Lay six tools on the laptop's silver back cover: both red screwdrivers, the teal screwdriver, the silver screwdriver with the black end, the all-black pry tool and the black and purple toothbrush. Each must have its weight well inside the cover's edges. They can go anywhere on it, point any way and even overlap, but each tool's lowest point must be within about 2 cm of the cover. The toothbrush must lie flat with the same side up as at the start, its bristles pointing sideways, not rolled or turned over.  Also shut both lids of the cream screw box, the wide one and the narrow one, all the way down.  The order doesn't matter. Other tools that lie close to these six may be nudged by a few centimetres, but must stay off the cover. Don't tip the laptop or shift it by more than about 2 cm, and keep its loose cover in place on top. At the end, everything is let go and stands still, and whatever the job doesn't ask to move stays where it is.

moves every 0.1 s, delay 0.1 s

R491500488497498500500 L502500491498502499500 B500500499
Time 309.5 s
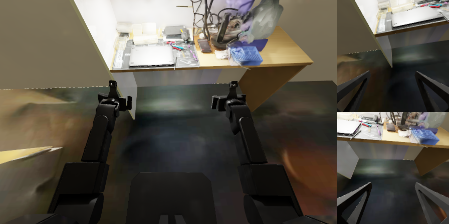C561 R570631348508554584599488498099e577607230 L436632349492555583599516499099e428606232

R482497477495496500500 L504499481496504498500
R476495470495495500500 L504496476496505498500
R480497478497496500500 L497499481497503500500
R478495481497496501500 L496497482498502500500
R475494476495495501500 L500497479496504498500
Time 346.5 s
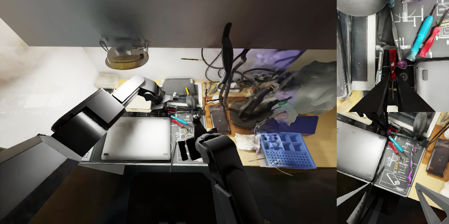C561 R528620284484590540594501534099e569609199 L500648334535594497494499400012e437582283

L501469502
L499469502
L497482501
L494494501
L491501501
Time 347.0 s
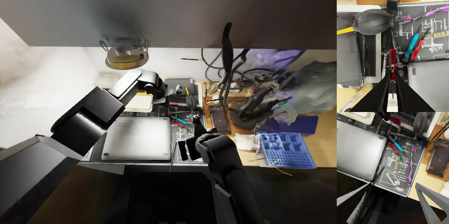C561 R528620284484590540594501534099e569609199 L504637334537593497493500400012e436582282

L490502501
L490501500
L490502501
L492502500
L496502499
L498502498
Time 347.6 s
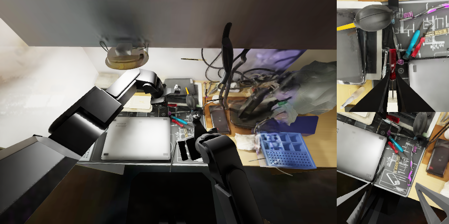C561 R528620284484590540594501534099e569609199 L502636335537593498494500400012e435582282

L499502498
hold
hold
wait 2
L487500493500493500490
L474500486500486500490
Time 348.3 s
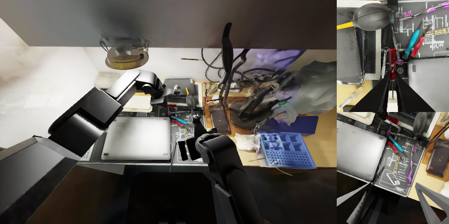C561 R528620284484590540594501534099e569609199 L501636334537593499498500400012e433583279

L474503484500489500490
L476501484500490499490
L478495487501487498490
L480496488502490500490
L477501484501490500490
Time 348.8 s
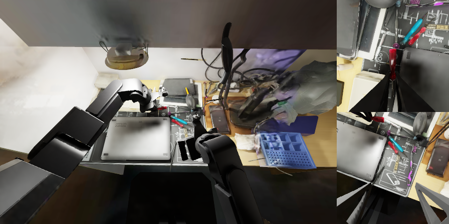C561 R528620284484590540594501534099e569609199 L486638326535593507521499402012e422589264

L477498485501487499490
L478498487500489500490
L477499485500489500490
L477496486501486499490
L479499485501490500490e481498475
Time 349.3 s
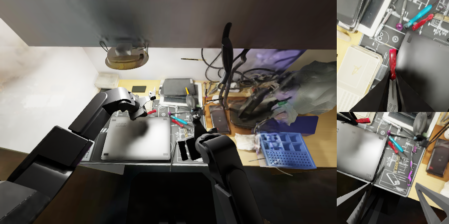C561 R528620284484590540594501534099e569609199 L474637320534593516544500410012e414592249

L477500484500490500490e480495476
L475498484501488500490
L480500485500490500490
L479502483500490500490
L475497487501486499490
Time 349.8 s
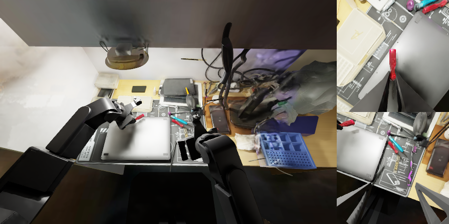C561 R528620284484590540594501534099e569609199 L463637313530593522562499421012e406591235

L476499486500489500490
L478501486500490501490
L480498489501489500490
L479499487501490500490e489493478
L486501492500494501490e491494488
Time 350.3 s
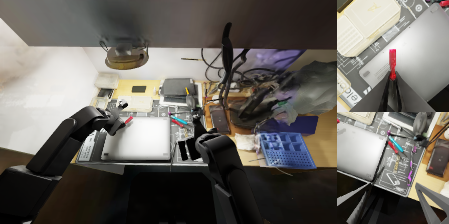C561 R528620284484590540594501534099e569609199 L451637306525593528576499435012e403590224

L491504495500497501490
L495507497501496499490
L493510494500496500490
L493510495499496501490
L495508498499497500490
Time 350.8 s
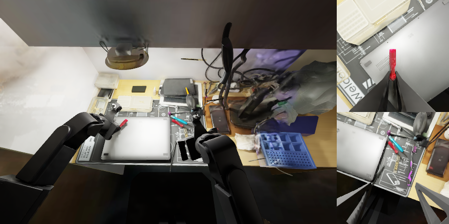C561 R528620284484590540594501534099e569609199 L447639303523593530580500441012e401588219

L497508499
L498511498
L499513498
L500512499
L502509498
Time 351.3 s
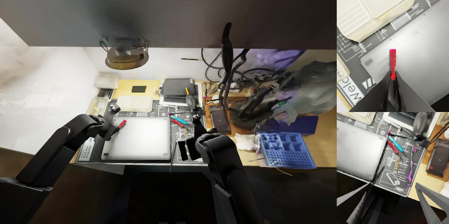C561 R528620284484590540594501534099e569609199 L445641304522593531582500442012e401588218

L503506499
L504505499
L504505499
L503505499
L504504499
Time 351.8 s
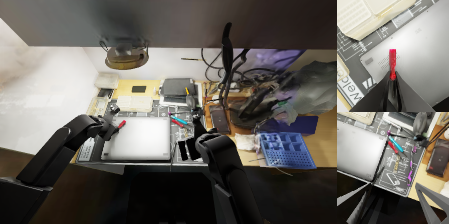C561 R528620284484590540594501534099e569609199 L444643303521593530582500443012e401588218

L504503499
L504501500
L503501500
hold
hold
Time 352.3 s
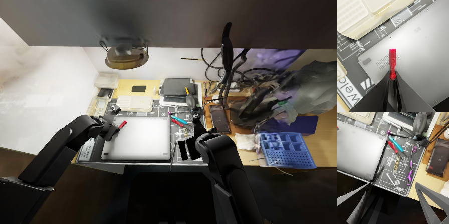C561 R528620284484590540594501534099e569609199 L445643303521593530582500442012e401589218

hold
hold
L500500500500500500514
L500500500500500500509
L500500500500500500507
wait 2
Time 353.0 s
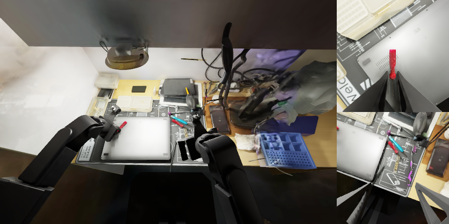C561 R528620284484590540594501534099e569609199 L445643303522593530582500442020e402589218

hold
L501485501
L503470502500501500500
L517470512503508499500
L525480521504513500500
L522487521503511500500
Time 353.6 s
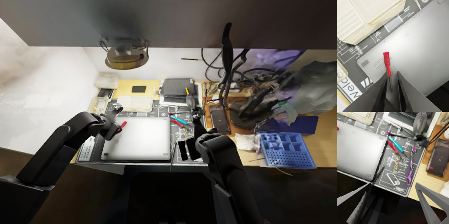C561 R528620284484590540594501534099e569609199 L451636304524593527576500434020e402589222

L523495519501510500500
L529501517499513500500
L527499519501511499500
L525497520501510499500e506498534
L527500518500513500500e507496537
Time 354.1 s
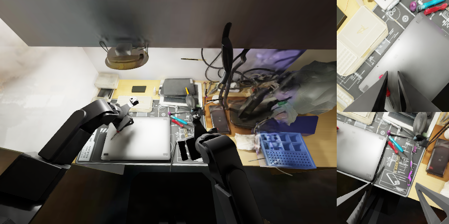C561 R528620284484590540594501534099e569609199 L464636311529593522561500421020e406590237

L524498518500512500500
L525498520501510499500
L528501518500512499500
L525500518500511500500
L525497521501511500500
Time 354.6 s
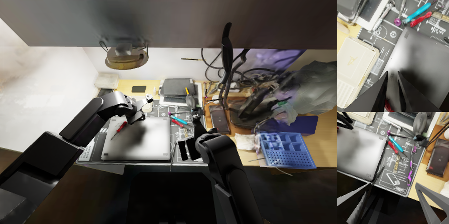C561 R528620284484590540594501534099e569609199 L478636319534593515541500409020e412589252

L526499520500512500500
L524499519500510500500
L525499519501510500500
L525501520501512501500
L523499519500510501500e519488533
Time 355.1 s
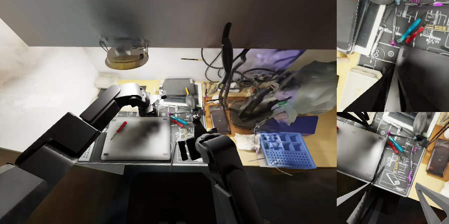C561 R528620284484590540594501534099e569609199 L491637325536593507520500402020e421587267

L525497521500510500500
L525500520500513501500
L522501519500510501500
L523498518500509500500
L518501517500510501500
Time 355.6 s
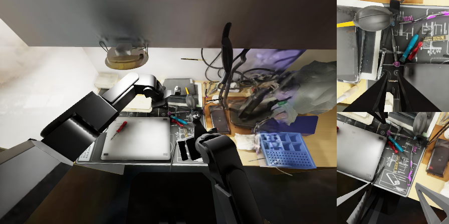C561 R528620284484590540594501534099e569609199 L504637332538592499499500400020e433581281

L519500518500509502500
L514497515500505501500
L508503511500503501500
L502509508501502501500
L503508507500502501500
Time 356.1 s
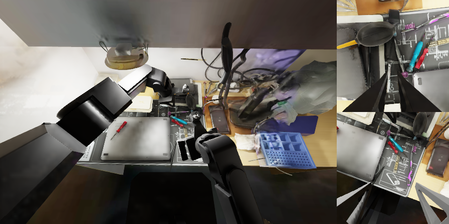C561 R528620284484590540594501534099e569609199 L511640337537593495488500401020e443575290

L504503507
L503501508501501501500
L501502507
L499504505
L498504505
